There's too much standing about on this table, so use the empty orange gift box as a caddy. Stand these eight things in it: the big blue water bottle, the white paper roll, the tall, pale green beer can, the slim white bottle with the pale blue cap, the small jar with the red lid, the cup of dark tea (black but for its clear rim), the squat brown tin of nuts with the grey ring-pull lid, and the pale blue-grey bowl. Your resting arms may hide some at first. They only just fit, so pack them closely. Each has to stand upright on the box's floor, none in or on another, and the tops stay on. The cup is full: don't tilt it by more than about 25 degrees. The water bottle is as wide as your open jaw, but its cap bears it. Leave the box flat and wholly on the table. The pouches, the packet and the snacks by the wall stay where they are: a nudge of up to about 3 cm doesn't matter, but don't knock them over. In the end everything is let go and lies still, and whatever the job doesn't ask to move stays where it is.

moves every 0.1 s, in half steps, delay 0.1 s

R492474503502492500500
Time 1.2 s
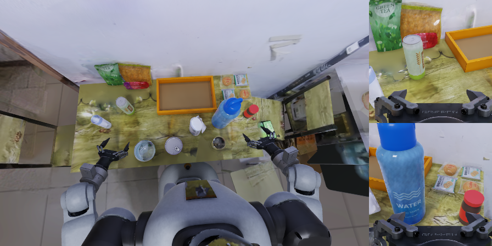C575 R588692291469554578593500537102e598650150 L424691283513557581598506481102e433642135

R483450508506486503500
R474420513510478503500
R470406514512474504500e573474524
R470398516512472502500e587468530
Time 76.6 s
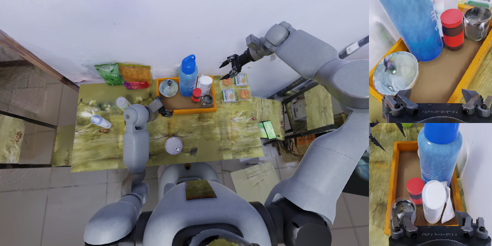C575 R554681366438579500499500600069e610581290 L484711333538576553559524423093e447688216

L494494459499502496500e465496461
L494496441499504496500
L492496424497504494500
L494494455e472492456
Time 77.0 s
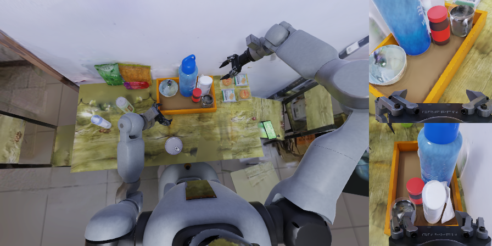C575 R554681366438579500499500600069e610581290 L483710322542575550558520421101e442687207

L492494456501502496500e464488457
L492496442499504494500
L490498426497504494500
L492494456
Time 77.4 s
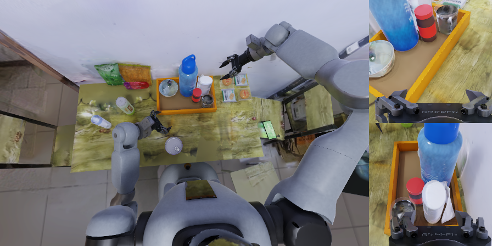C575 R554681366438579500499500600069e610581290 L482710311547574548557516420101e437685196

L494496455499502496500e470482453
L494494441499504494500e462474438
L488498428497504494500
L494496457
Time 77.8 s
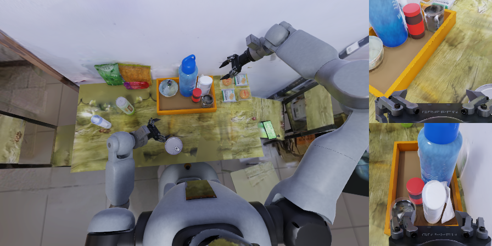C575 R554681366438579500499500600069e610581290 L481709299551573546556513418101e433682184

L492498456499502496500
L494498441499502494500e479466436
L492500426497502494500e473454421
L492500454
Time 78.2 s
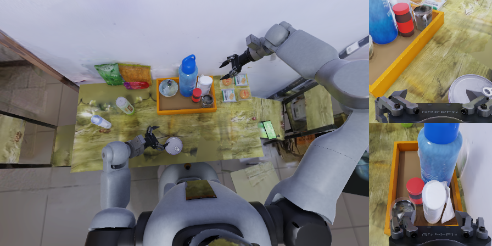C575 R554681366438579500499500600069e610581290 L480708288555571544555509417101e432677173

L494504457498502498500
L495506449499502496500
L496510445497502494500e488456442
L496506457e478458453
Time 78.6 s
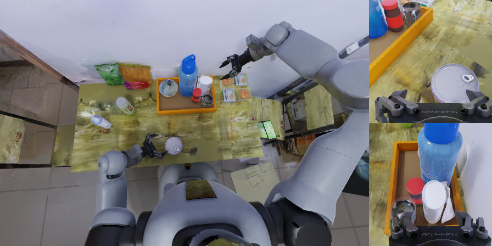C575 R554681366438579500499500600069e610581290 L479709277558570542554506416101e431670162

L493506475
L499506482
L498510484500502498500
L501512480e491480481
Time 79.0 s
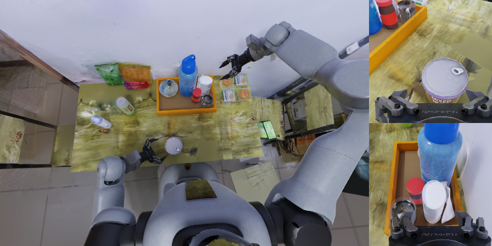C575 R554681366438579500499500600069e610581290 L478711272559569541553505415101e429665155

L498512484e486480484
L500510486
L501508490
L501506490
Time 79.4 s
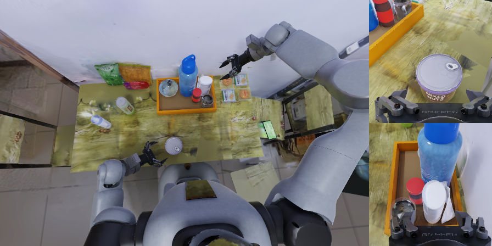C575 R554681366438579500499500600069e610581290 L478713269560569540553504415101e428662152

L501506490498500498500
L499506490
L499506494
L498504498e490492497
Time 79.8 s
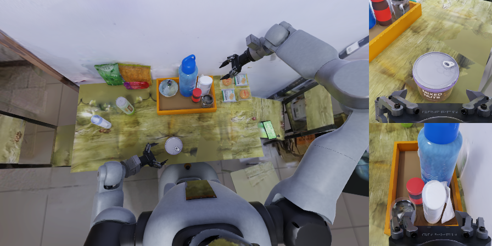C575 R554681366438579500499500600069e610581290 L478714267560569540552503415101e429660151

Le490494499
hold
hold
hold
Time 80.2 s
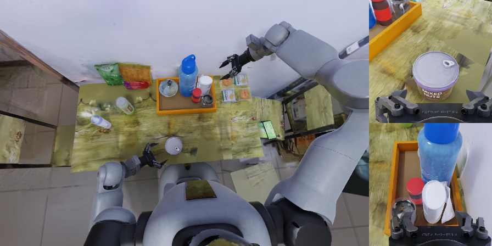C575 R554681366438579500499500600069e610581290 L478714267560569540553503415101e427659151

Le474484500
Le449470501
Le437462505
Le434460507
Le430454512
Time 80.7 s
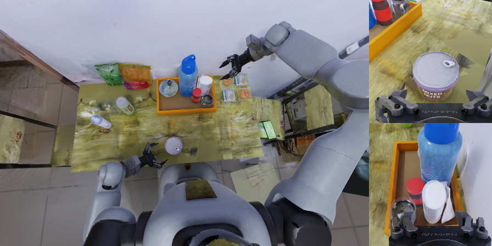C575 R554681366438579500499500600069e610581290 L478714267560569540553503415101e419655151

Le425450516
Le422446521
Le422442525
Le421440529
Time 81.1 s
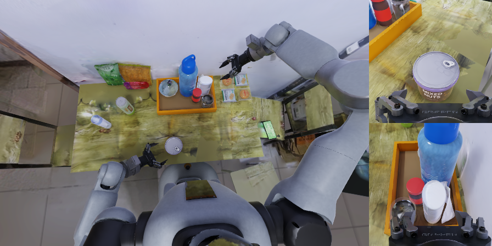C575 R554681366438579500499500600069e610581290 L478714267561569540553503415101e409648154

Le425440534
Le426438538
Le429436543
Le431436547
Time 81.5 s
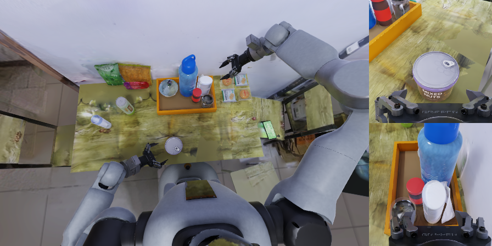C575 R554681366438579500499500600069e610581290 L478714267561569540552503415101e398639158

Le435436549
Le438436554
Le442436556
Le445436561
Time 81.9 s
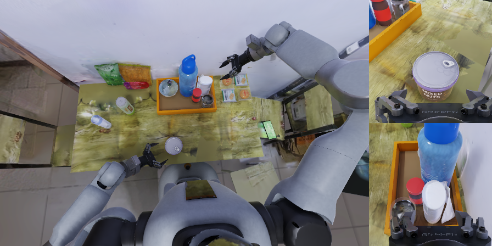C575 R554681366438579500499500600069e610581290 L478714267561569540552503415101e388630166

Le449436564
Le452436568
Le456436571
Le459438573
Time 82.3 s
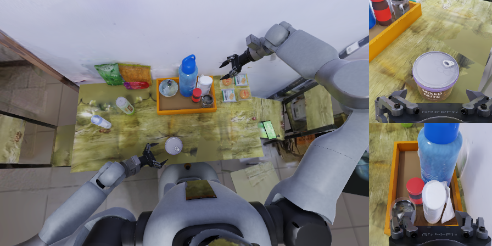C575 R554681366438579500499500600069e610581290 L478714267561569540552503415101e381621175

Le463438576
Le467438578
Le473440581
Le476442584
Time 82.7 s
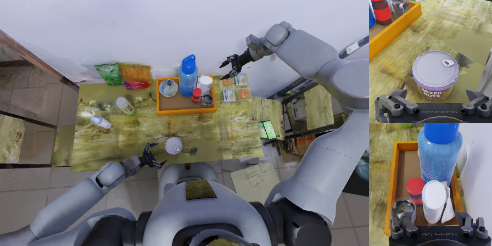C575 R554681366438579500499500600069e610581290 L478714266560569540552503415101e376612185

Le480444586
L506500501e484450583
L510498501e490462571
L516498502
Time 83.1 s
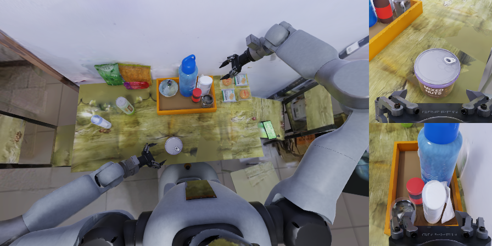C575 R554681366438579500499500600069e610581290 L476714266559570540553504415101e373604195

L518496501
L514498498
L508500499e498490526
L507502495
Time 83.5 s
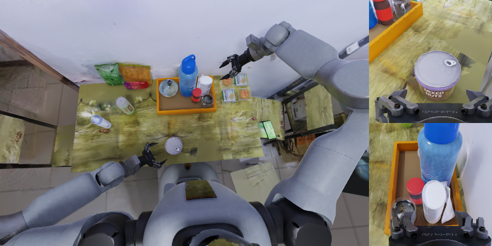C575 R554681366438579500499500600069e610581290 L478714267560569540553504415101e372602199

L505504491
L503502496
hold
hold
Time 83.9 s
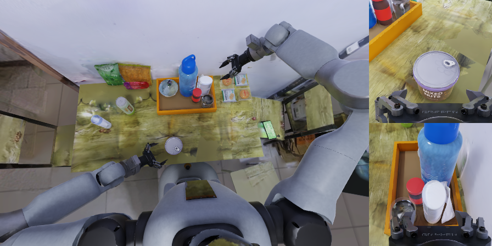C575 R554681366438579500499500600069e610581290 L478714267560569540553503415101e372602201

hold
hold
hold
hold
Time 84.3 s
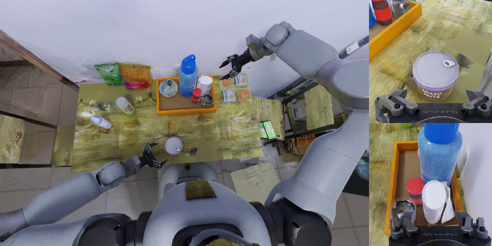C575 R554681366438579500499500600069e610581290 L478714267560569540553503415101e372602202

L517522510
L533542521
L540552520
L532550517
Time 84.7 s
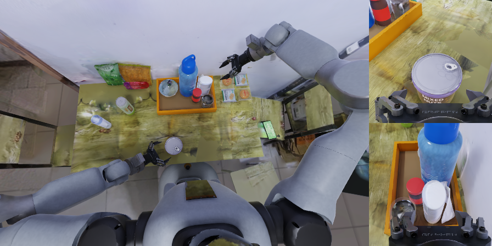C575 R554681366438579500499500600069e610581290 L483718270561568541553503415101e372604215

L526542514e525512612
L511526506e519498579
L507520507
L511522508
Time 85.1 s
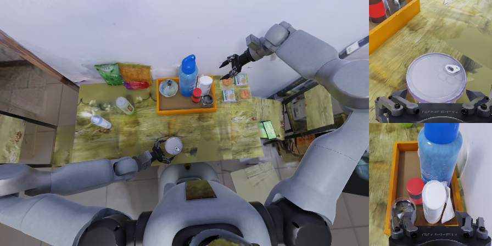C575 R554681366438579500499500600069e610581290 L488725273561569540553503415101e376607235

L513520510e525504564
L511516508e527496564
L505514507
L503512505
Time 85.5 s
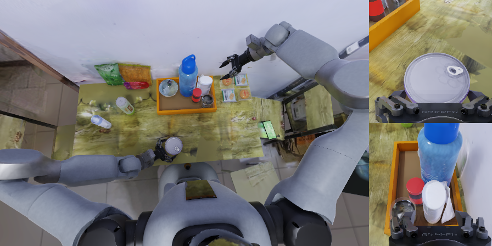C575 R554681366438579500499500600069e610581290 L491728274561569540553503415101e381607246

L503512505e524494546
L507510505e530490557
L504510503
L502510502
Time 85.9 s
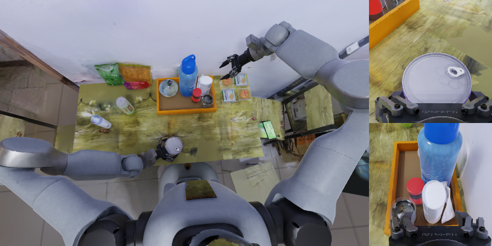C575 R554681366438579500499500600069e610581290 L493730275561569540553503415101e385607253

L500506502500498502465e518494529
L500502502500498500465e515492524
L500500500500502500473
L498500500500502500475
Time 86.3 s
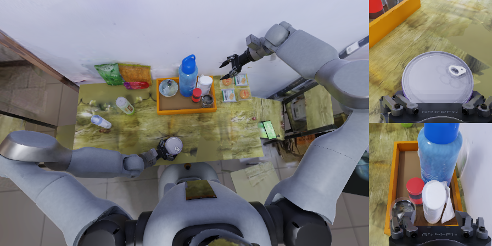C575 R554681366438579500499500600069e610581290 L493731276560569540553503415092e387606258

L500500500502500500475
L500500500500500500475
hold
hold
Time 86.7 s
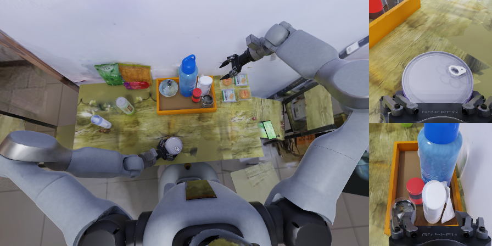C575 R554681366438579500499500600069e610581290 L493731275560569540553503415092e387606258

hold
hold
L499488504
L499478510502498500490
L503466525500492498490e507470509
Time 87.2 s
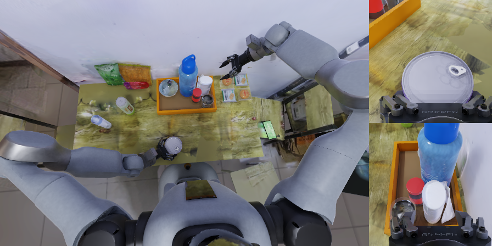C575 R554681366438579500499500600069e610581290 L492730276560569540553504415092e387605257

L503462535500488500490e510466516
L506462555502486500490
L508466562500482498490
L508464570500480498490
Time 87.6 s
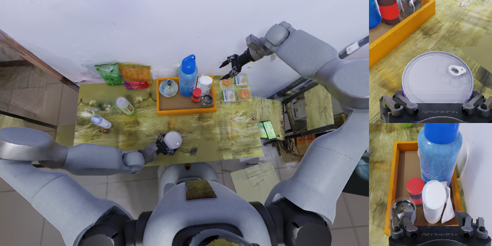C575 R554681366438579500499500600069e610581290 L492724285555570546561503421092e388600259

L508476542500488498490
L510480544502488498490e517488523
L506482557500480500490e522490529
L510472574502478498490
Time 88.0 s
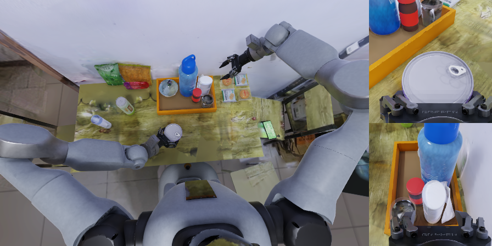C575 R554681366438579500499500600069e610581290 L492720296549570552571503429092e390598261

L507480547502488498490
L508484546502486500490
L506486559500478500490e528498532
L513478568502476498490e533496537
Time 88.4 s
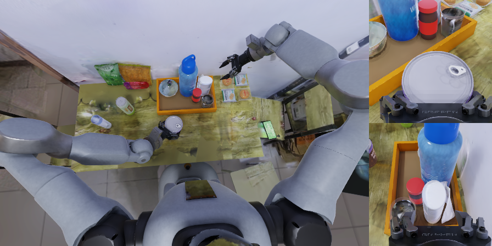C575 R554681366438579500499500600069e610581290 L493717307542570558579503439092e393598265

L510482570502474500490
L514482573502472498490
L516484561502478498490
L512490562502476498490e545500539
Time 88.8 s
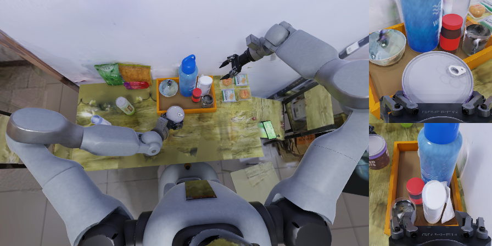C575 R554681366438579500499500600069e610581290 L495714321530570565589503455092e400599272

L513492568502470500490e556502546
L512490556502478500490
L515494555502480498490
L507504553500476500490e550504533
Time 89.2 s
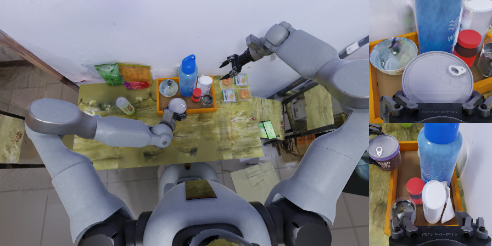C575 R554681366438579500499500600069e610581290 L497713333518569570596503472092e409599279

L512498556502478498490e556496536
L507494537504488501490
L502498529502490500490
L504502527500490500490
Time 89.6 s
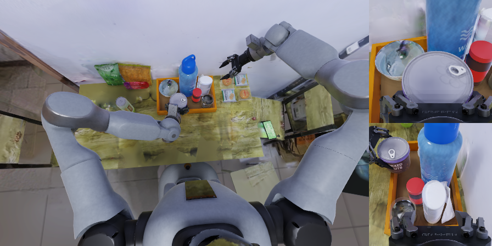C575 R554681366438579500499500600069e610581290 L498714341509569572599504484092e417600285

L506502529502490498490e534492517
L505502525502492498490e536486517
L501500518502494500490
L500500516
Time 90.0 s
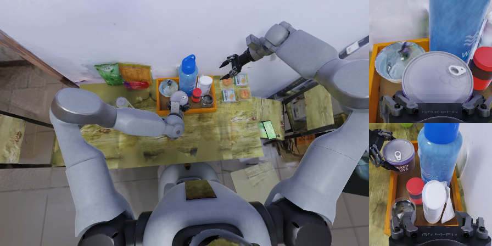C575 R554681366438579500499500600069e610581290 L499715345505569572599503490092e422599287

L502500514500496500490
L502502514500496500490e523488509
L504500515500494500490e527486510
L502500514
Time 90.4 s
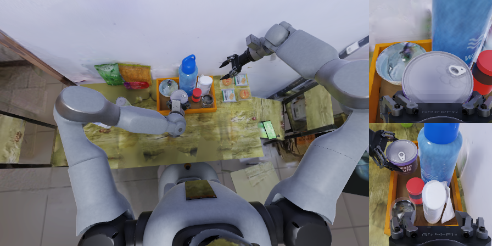C575 R554681366438579500499500600069e610581290 L499715348502569572600503493092e425599288

L500498512
L501498506
hold
L504498501
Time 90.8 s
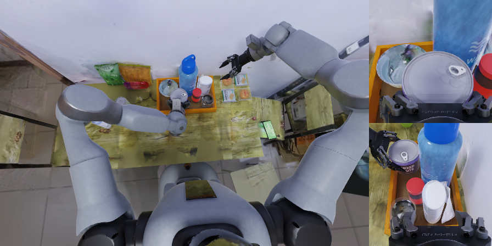C575 R554681366438579500499500600069e610581290 L498715349501569572600504495092e427598289

L504498501
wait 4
L497508504
L493516509
L491534507
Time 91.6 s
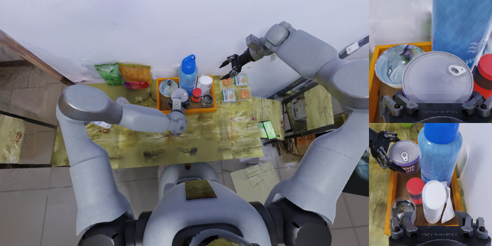C575 R554681366438579500499500600069e610581290 L499716350502569572600503494092e427599289

L494544503
L496544499
L496522501e517504506
L495516503502498500504e517500506
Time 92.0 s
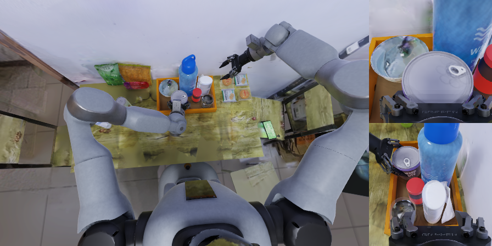C575 R554681366438579500499500600069e610581290 L498723350502569572600503494092e429604290

L497516504
L496522501
L496520499
L498514502
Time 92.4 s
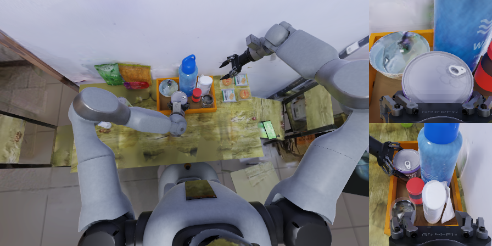C575 R554681366438579500499500600069e610581290 L498727350501569572600503495092e431605291

L498512502
L498512502
L498512502
L498510502
